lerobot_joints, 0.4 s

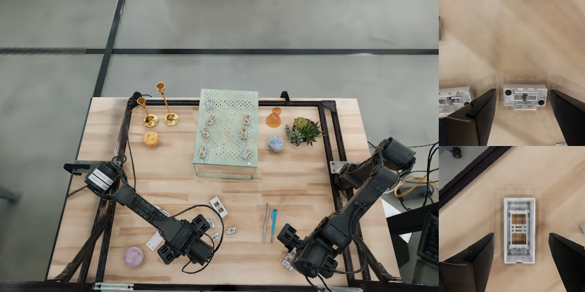R joints 51 96 60 -38 0 0, -271 -238 67, -22 19 -96, 64 77 0, 48. L joints -34 124 87 -56 0 15, -219 138 15, 2 2 -100, -66 75 0, 48. Camera -310 10 1022, 42 1 -91, 1 -100 -1
{"right_j1.pos": 51.0, "right_j2.pos": 96.5, "right_j3.pos": 60.3, "right_j4.pos": -37.6, "right_j5.pos": -0.4, "right_j6.pos": 0.4, "right_grip.pos": 60, "left_j1.pos": -34.4, "left_j2.pos": 124.1, "left_j3.pos": 87.0, "left_j4.pos": -55.5, "left_j5.pos": 0.2, "left_j6.pos": 14.6, "left_grip.pos": 60}

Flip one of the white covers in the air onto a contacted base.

{"right_j1.pos": 51.0, "right_j2.pos": 96.5, "right_j3.pos": 60.3, "right_j4.pos": -37.6, "right_j5.pos": -0.4, "right_j6.pos": 0.4, "right_grip.pos": 60, "left_j1.pos": -34.4, "left_j2.pos": 124.2, "left_j3.pos": 87.1, "left_j4.pos": -55.5, "left_j5.pos": 0.2, "left_j6.pos": 14.7, "left_grip.pos": 0}
